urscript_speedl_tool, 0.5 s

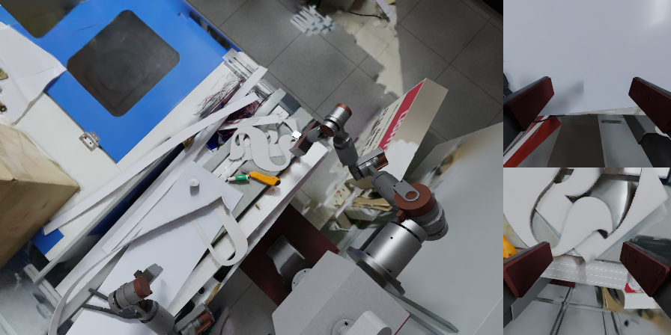R 206 1183 299, -21 98 7, 58 7 81, 74. L -416 1177 -279, 0 100 0, 67 0 74, 84. Camera 1271, 0 99 16, 100 0 0

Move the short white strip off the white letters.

speedl(in_tool([0.227, 0.065, 0.007, 0.39, -0.34, -0.70]), a=5) # right
rq_move(37) # right
speedl(in_tool([0.000, 0.000, 0.000, 0.00, 0.00, 0.00]), a=5) # left
rq_move(0) # left
